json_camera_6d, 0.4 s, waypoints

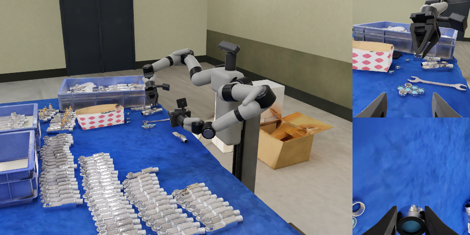R -127 -76 2042, 18 91 -38, -7 -38 -92, 22. L -19 -28 1798, -50 -41 77, 87 -23 44, 37. Camera 780, 0 -94 -34
{"right": {"position": [-0.127, -0.076, 2.042], "rotation": [0.982, -0.191, 0.007, -0.067, -0.376, -0.924], "gripper": 0.022}, "left": {"position": [-0.019, -0.028, 1.798], "rotation": [0.004, -0.884, -0.467, 0.866, -0.230, 0.443], "gripper": 0.037}}

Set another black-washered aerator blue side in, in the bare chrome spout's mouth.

{"right": {"position": [-0.063, -0.076, 1.937], "rotation": [0.957, -0.249, 0.147, -0.063, -0.677, -0.734], "gripper": 0.011}, "left": {"position": [-0.016, -0.044, 1.839], "rotation": [-0.057, -0.809, -0.585, 0.928, -0.260, 0.268], "gripper": 0.037}}
